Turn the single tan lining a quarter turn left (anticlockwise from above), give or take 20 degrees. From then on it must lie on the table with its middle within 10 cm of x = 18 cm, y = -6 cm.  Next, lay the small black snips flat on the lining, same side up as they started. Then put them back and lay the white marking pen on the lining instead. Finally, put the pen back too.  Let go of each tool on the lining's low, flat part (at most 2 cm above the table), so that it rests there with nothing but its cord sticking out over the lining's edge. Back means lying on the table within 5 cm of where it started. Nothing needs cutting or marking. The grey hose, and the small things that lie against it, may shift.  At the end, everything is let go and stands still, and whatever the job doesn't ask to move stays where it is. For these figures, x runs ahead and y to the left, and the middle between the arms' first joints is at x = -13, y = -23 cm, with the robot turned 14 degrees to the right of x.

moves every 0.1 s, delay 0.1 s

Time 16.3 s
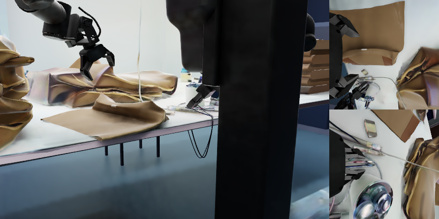C511 R527569610441574533549500587036e634494569 L440531560531590530563457564106e416462465

L493495500
L495496499
L497498499
hold
hold
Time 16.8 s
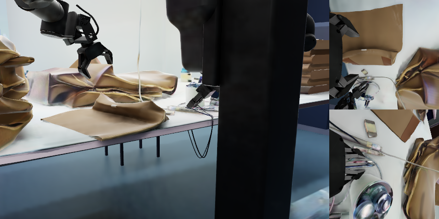C511 R527569610441574533549500587036e634494569 L439529560531590531563457564106e416461465

hold
R500500500500500500464
R500500500500500500464
R500500500500500500475
R501500500500500500483
R501500500500500500483
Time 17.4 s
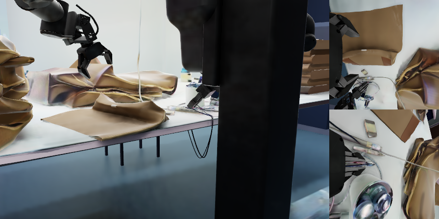C511 R527569610441574533549500587017e634494569 L438529560531590531563457564106e416461465

R501500500500500499483
R507495496
R512490493
R506473490500498500490
R496457489499496500490
